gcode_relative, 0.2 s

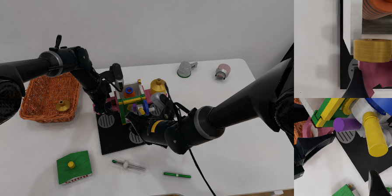R 312 -7 143, 51 44 -74, -36 -67 -65, 20. L 437 80 106, 4 -26 -96, -99 -15 0, 56. Camera 8 -5 695, 60 -7 -80, -11 -99 0

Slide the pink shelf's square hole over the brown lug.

T1 G91 G1 X0.0 Y0.0 Z0.0 A0.0 B0.0 C0.0 S18.3
T2 G91 G1 X0.0 Y2.9 Z-0.1 A0.2 B0.1 C0.1 S15.3
